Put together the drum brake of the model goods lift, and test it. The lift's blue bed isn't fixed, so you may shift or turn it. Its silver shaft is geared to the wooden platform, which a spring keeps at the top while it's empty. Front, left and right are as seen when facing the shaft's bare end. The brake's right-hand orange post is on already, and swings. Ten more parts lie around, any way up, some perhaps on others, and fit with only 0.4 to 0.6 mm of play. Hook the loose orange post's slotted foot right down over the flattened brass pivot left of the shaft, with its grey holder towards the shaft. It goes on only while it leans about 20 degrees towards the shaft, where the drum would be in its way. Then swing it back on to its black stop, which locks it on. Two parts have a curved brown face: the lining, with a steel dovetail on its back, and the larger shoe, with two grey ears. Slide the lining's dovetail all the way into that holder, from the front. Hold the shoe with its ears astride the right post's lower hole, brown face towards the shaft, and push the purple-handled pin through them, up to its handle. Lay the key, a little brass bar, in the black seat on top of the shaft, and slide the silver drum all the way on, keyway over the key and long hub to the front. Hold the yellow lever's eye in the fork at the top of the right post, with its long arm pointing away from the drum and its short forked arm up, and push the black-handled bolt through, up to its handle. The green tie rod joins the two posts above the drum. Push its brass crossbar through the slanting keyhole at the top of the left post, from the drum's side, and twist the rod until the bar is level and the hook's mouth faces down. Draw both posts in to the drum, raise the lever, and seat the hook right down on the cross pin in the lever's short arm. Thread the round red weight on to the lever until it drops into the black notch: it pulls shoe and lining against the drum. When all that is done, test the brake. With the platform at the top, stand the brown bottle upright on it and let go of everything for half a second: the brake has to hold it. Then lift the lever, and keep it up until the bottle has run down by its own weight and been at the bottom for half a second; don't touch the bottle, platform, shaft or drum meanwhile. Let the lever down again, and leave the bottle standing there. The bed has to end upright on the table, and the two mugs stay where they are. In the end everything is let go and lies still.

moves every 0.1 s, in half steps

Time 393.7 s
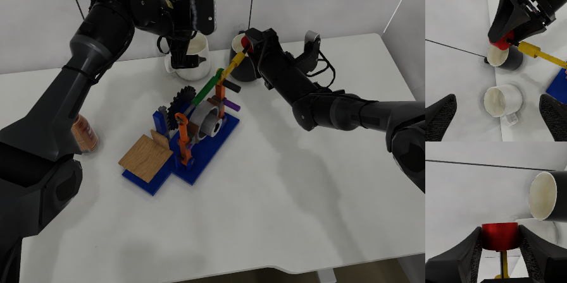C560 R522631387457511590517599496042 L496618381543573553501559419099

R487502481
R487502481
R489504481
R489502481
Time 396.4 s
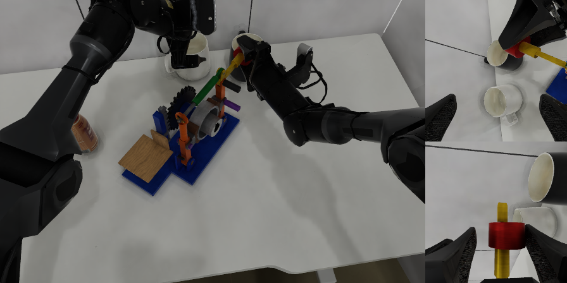C560 R518632381457508590516599498058 L496618381543573553501559419099

R500508500
R500506500
R500506500
R500506500
R500506500
R500506500
R500506500
R500504500
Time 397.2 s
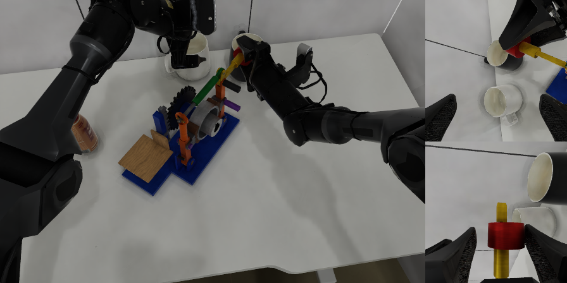C560 R518632381457509590516599498058 L496618381543573553501559419099

hold
hold
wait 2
R507500488 L475488489496492494500
R511498477 L449476477493484490500
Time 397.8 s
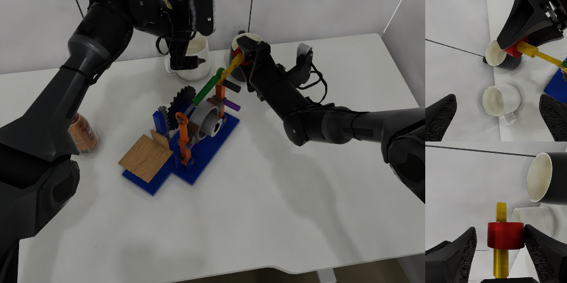C560 R518632380457510590516599497058 L495617379543573552502558418099

R516500467 L432464470489476483500
R514500473 L445468483493480486500
R516500471 L445474477493478484494
R516498467 L440482469491476483494
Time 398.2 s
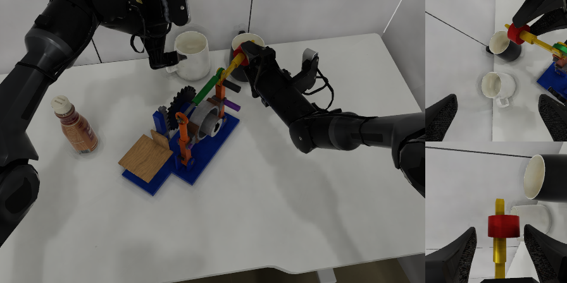C560 R521632376457510590516599497058 L485612375542573554515553417096

R518498461 L434484458489472481500
R514498473 L428484454491470479500
R509498484 L429488452491468479500
R504500492 L431494452491470479500
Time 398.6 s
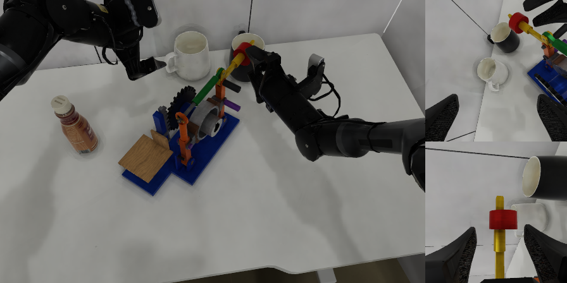C560 R522631373457510590516599497058 L475609367541572556530547417094

R504502494 L435502450491470481493
R504502496 L435508446491468481493
R504502496 L441510447491470481500
L441514447491468479495
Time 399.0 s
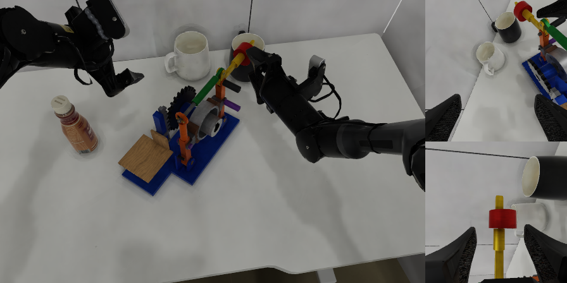C560 R523632372457510590516599497058 L463610356538572559549538422087

L441518445491466479495
L445520451493468482500
L445526451493466482500
L443530449493464482500
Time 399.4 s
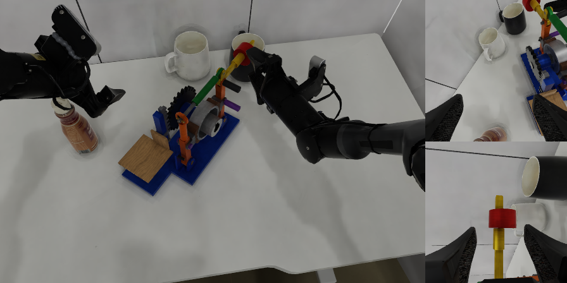C560 R523632372457509590516599497058 L455612348535571561563530429083

L450530457493468484500
L448534459493466482492
L446540457493464482492
L456534466495468484495
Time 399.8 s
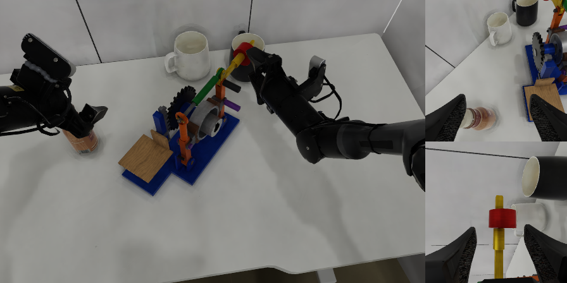C560 R523632372457509590516599497058 L446618339529571564579520442076

L452536469495466484494
L446542471493460482494
L437550481493454480495
L436548492493454480500
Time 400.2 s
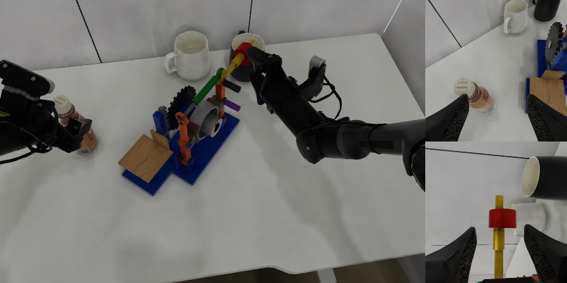C560 R523632372457509590516599497058 L438624334522571567591510460069

L452536499497466486500
L463528512497474488500
L471528518496478492500
L473528523496480492500
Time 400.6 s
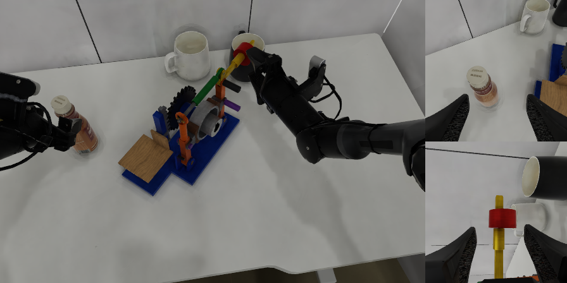C560 R523632372457509590516599497058 L432628335517570569596504473068

L475522523496484494500
L477516521498486496500
L481514519498488496500
L483514517500490496500
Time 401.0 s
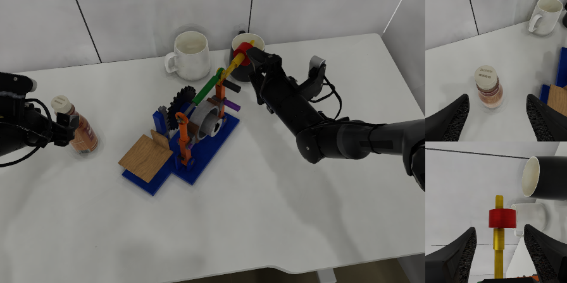C560 R523632372457509590516599497058 L430630338514571569598501479068

L483514517500490498500
L483512517500490498500
L485510513500492500500
L487508509
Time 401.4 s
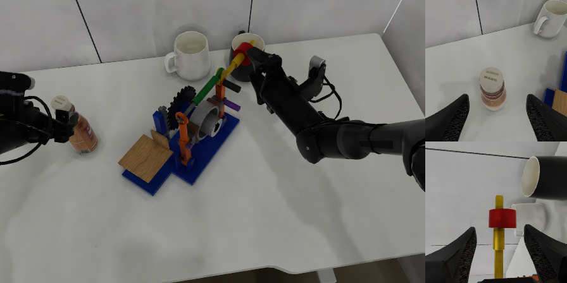C560 R523632372457509590516599497058 L428632340513571570598499483068

L490506505
L492506506
L492506504
L494506504
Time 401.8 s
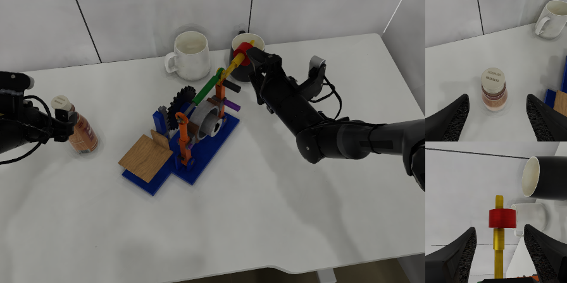C560 R523632372457509590516599497058 L428632340512571570599499483068

L494504502
L496502502
hold
hold
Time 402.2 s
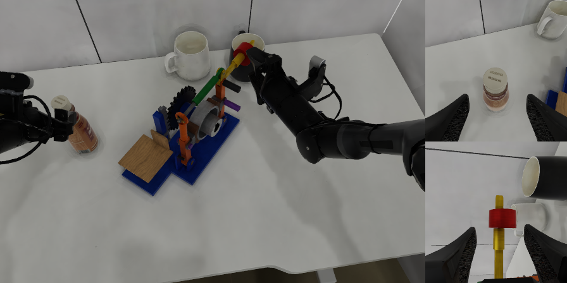C560 R523632372457509590516599497058 L427632340512571570599499485068

hold
hold
L501516516
L502528528
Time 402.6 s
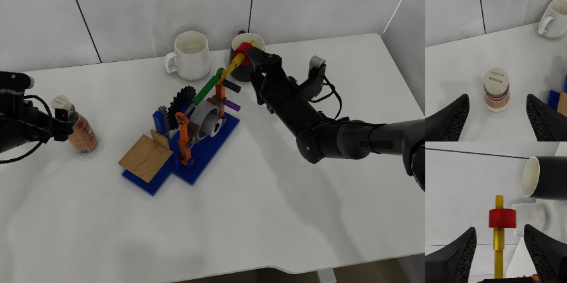C560 R523632372457509590516599497058 L427634342511571569599499485068

L504532532
L506528530
L509520525
L511516521
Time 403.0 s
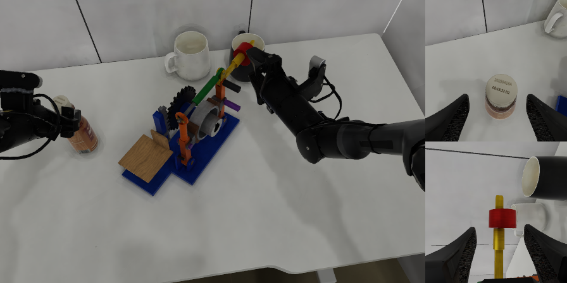C560 R523632372457509590516599497058 L426639346510571569599500486068

L511512517
L511512515
L510508509
L510508509
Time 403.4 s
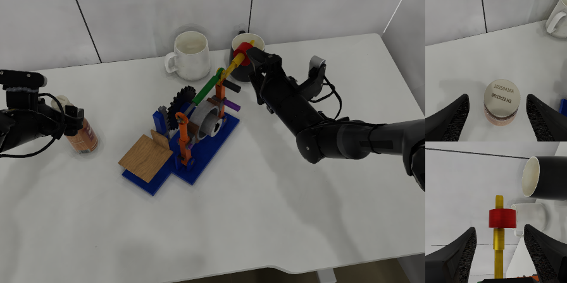C560 R523632372457509590516599497058 L426641348510571570599500486068

L509508511
L511508511
L512506509
L510502505
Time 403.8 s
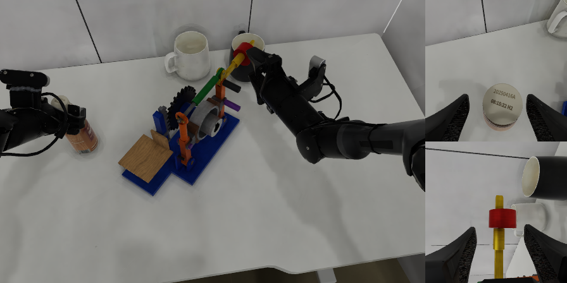C560 R523632372457509590516599497058 L427642350510571570599500486068

L510498501
L510498501
L508498500
L508498500
L508498500
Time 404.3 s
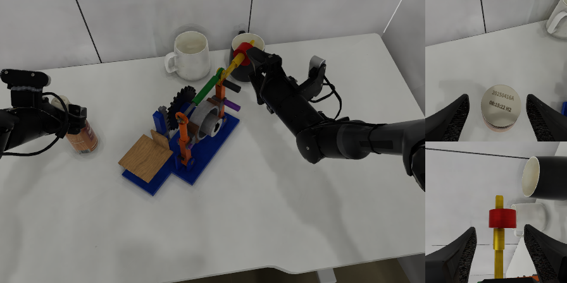C560 R523632372457509590516599497058 L427642350510571570599500485068

L506500498
L504500498
hold
hold
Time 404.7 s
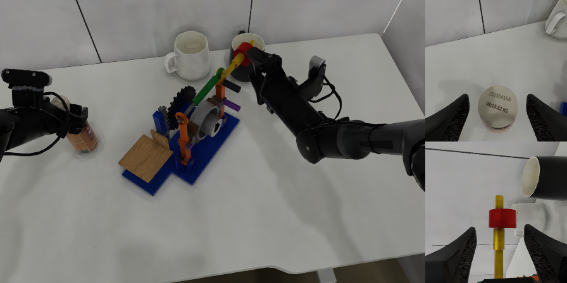C560 R523632372457509590516599497058 L428642350511571570599500485068

hold
L500500498498502500460
L500500498500502500460
L500500498500500500460
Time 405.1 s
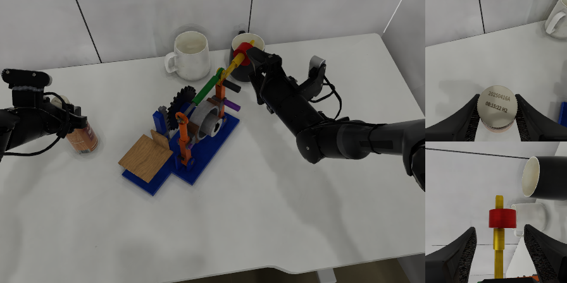C560 R523632372457509590516599497058 L428642350511571570599500485038

L500500500500500500463
L500500500500500498464
L500500500500500498464
L500482500
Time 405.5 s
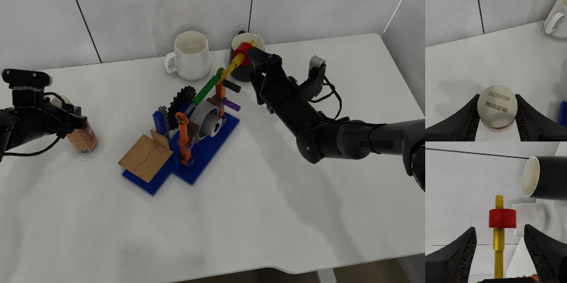C560 R523632372457509590516599497058 L428642350511571570599500484038

L498464500
L498448500
L498432504
L494440508508498504490
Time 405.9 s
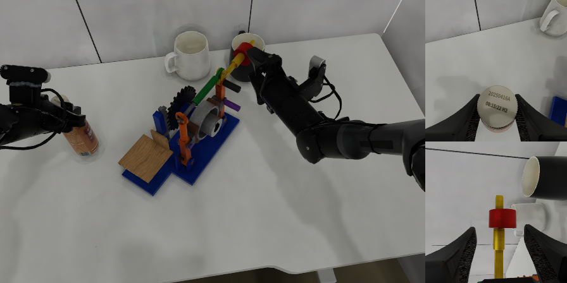C560 R523632372457509590516599497058 L429640348513574566599497483038

L491452512510496505490
L491466512510496503490
L495470514508498502490
L497470514510498503490
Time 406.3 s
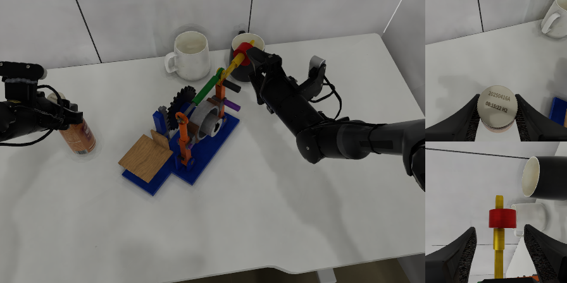C560 R523632372457509590516599497058 L428637348512574566599498485038

L497470514510498503490
L497474512508500502490
L497480510508500502490
L498488508
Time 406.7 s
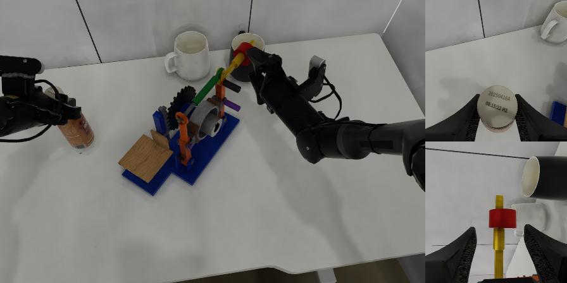C560 R523632372457509590516599497058 L428634349511572569599499485038

L498494504
hold
hold
hold
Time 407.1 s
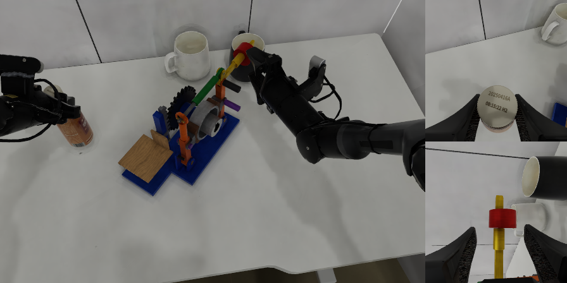C560 R523632372457509590516599497058 L428634350511571569599500485038

R498496498492498494500 L519486481500508500490
R496494494485498487500 L538472462500516500490
R494492494481498481500 L551466449500522500490
R492492494477496479495 L562474437496528500490
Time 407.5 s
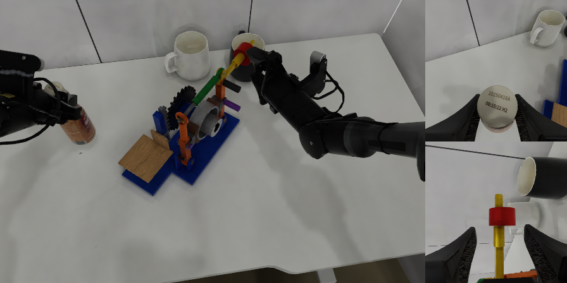C560 R523631370458519589523597490057 L433627346515569571597502477038

R488490493477494477495 L564480433496530500490
R490492493477494479500 L562484435494530500490
R488492491475492477500 L566486438494534500490
R488492491473492474500 L568486438494536500490
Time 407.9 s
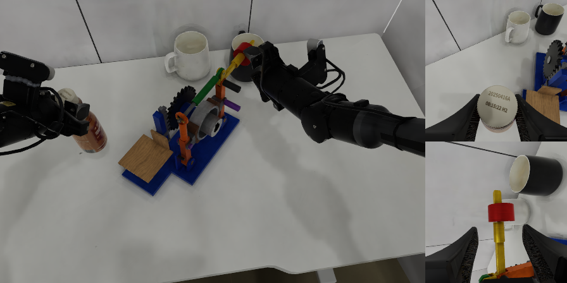C560 R522629369458535584534592478054 L442621337527568568592503461038

R490492491477492477500 L559492445494532500490
R488490491475490473494 L567494450494534500490
R489488489472490470493 L573494452494538500490
R490490491479492477500 L556500463494530500490
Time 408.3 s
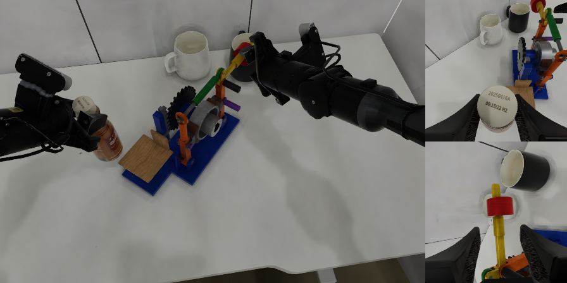C560 R521627368461552576546583467048 L453618331538569562583504444038

R492488492477490477500 L561502477492532500490
R492488494477490475500 L563500491492532500490
R492490494479490479500 L556502497492530500490
R492500494477492481500 L548516503490524497490
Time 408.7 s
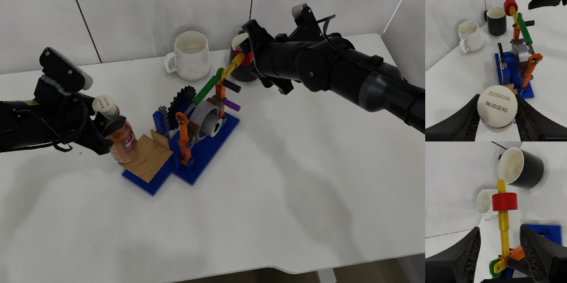C560 R520623367463563568556573462047 L461616330547569555573504432038

R494506496479492481500 L540526506488518497490
R494506496479494483500 L536530508488516497490
R494504494483494485500 L532528508490514497490
R496506496485496487500 L526522503490512497490
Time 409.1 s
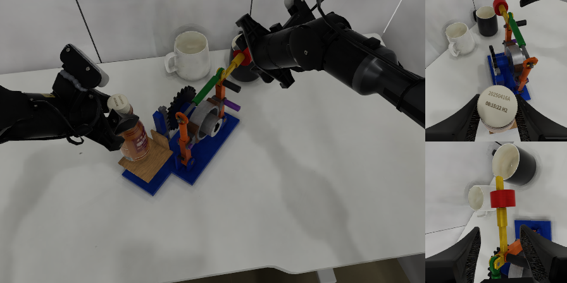C560 R519622366467572561563565458047 L466619333551570550568503427038

R496506496485494487500 L518522499492508498490
R494506498485494485500 L510526495492504498490
R494504496483492485500 L508530492492504498490
R492504494483494485500 L504534492492502500490
